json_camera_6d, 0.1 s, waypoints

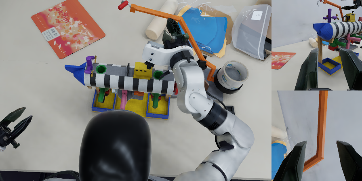R 84 -163 758, -23 -81 54, 17 -58 -80, 39. L -294 63 775, 71 -69 16, 69 63 -36, 28. Camera 893, 0 -50 -87
{"right": {"position": [0.084, -0.163, 0.758], "rotation": [-0.959, 0.092, -0.270, 0.169, -0.576, -0.799], "gripper": 0.039}, "left": {"position": [-0.294, 0.063, 0.775], "rotation": [-0.147, -0.362, -0.921, 0.690, 0.629, -0.357], "gripper": 0.028}}

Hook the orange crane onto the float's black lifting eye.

{"right": {"position": [0.081, -0.168, 0.754], "rotation": [-0.967, 0.051, -0.249, 0.182, -0.547, -0.817], "gripper": 0.040}, "left": {"position": [-0.294, 0.063, 0.775], "rotation": [-0.154, -0.372, -0.915, 0.694, 0.619, -0.368], "gripper": 0.029}}
